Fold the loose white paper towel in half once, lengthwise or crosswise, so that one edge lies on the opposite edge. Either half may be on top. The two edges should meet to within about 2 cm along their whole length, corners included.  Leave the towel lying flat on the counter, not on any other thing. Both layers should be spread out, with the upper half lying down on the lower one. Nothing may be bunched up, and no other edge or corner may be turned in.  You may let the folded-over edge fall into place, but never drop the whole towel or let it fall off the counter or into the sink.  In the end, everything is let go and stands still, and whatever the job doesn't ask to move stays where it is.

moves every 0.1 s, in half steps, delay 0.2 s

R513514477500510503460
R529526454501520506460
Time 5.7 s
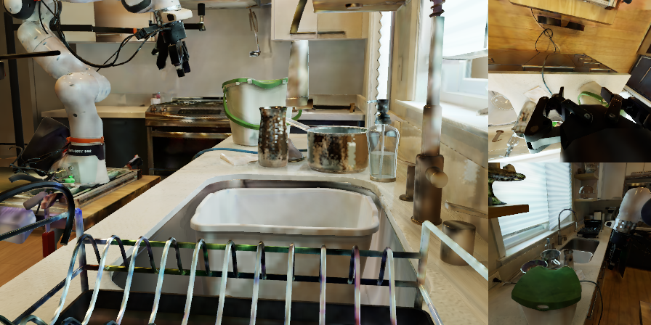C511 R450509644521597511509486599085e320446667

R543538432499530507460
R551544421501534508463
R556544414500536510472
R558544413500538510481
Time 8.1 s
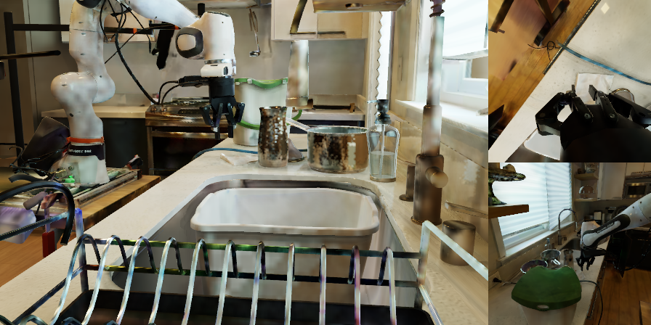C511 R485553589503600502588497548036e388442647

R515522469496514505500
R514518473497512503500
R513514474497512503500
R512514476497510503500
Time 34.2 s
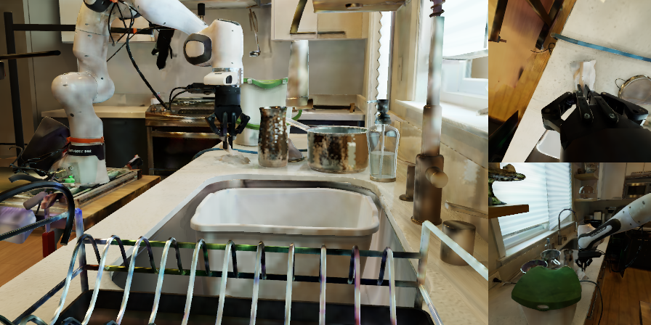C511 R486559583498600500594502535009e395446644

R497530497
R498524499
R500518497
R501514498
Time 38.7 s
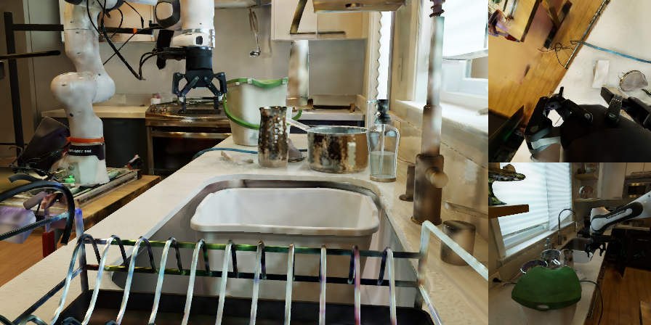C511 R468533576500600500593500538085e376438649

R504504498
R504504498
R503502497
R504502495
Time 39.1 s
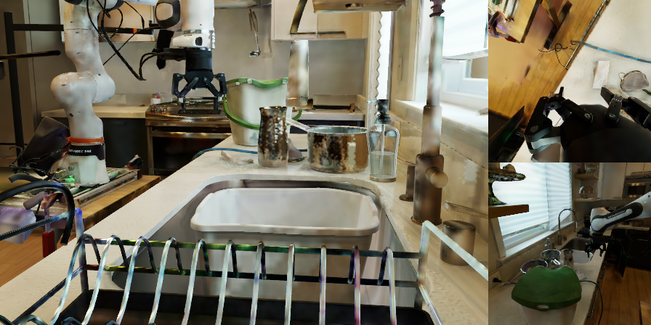C511 R468534577499600500593501537085e376438649

R504502495
R504502495
R504502495
R504500495
R504500495
R505498497
R505498497
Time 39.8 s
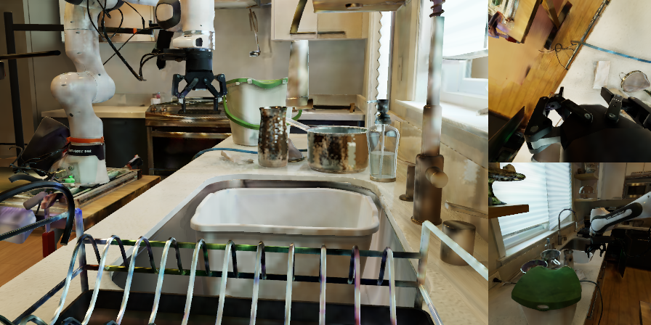C511 R468534576499600500593501537085e376439649

R504498498
R503498497
hold
hold
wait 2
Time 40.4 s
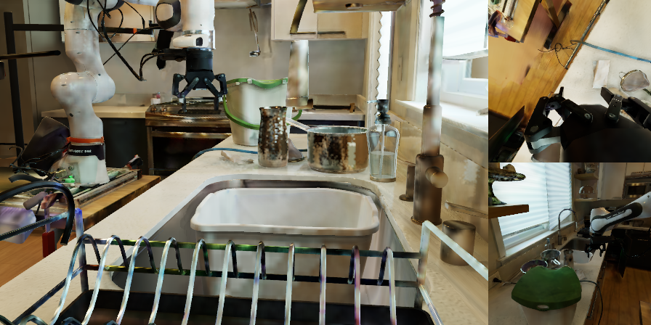C511 R468534576499600500593501537085e376439649

hold
hold
hold
hold
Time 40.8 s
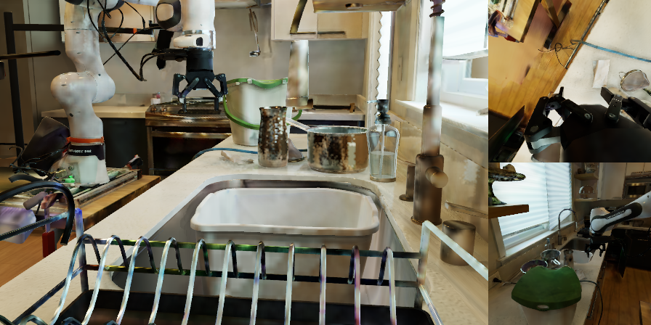C511 R468534576499600500593501537085e376439649

done
